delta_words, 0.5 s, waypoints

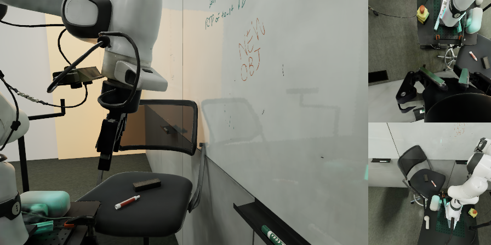R -158 161 484, -25 97 8, -8 -10 99, 88. Camera 505, 0 17 99, 100 0 0

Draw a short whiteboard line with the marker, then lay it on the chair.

R right 46 down 50 away 56 tipnear 2 ccw 6 tipright 5
